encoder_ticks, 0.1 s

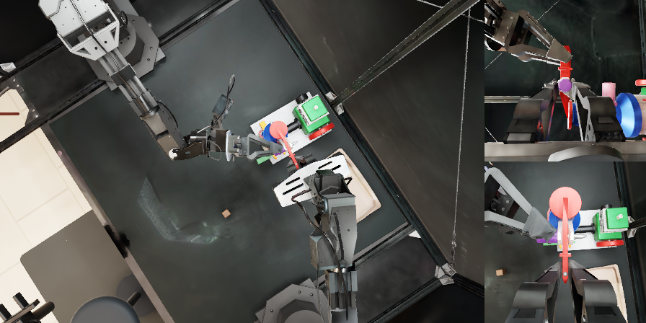R joints -29 1 -8 5 77 157, 201 -70 275, 6 35 -94, 99 -12 1, 6. L joints -1 12 21 -71 -63 -37, 183 -26 272, 85 -52 0, 0 -1 -100, 15. Camera 92 -31 1059, 2 3 -100, 84 -55 0
1712,2061,1954,2108,2927,3838,6,2035,2181,2291,1245,1330,1629,15

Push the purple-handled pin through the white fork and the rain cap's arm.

1714,2061,1953,2109,2927,3836,0,2040,2182,2289,1243,1334,1635,0
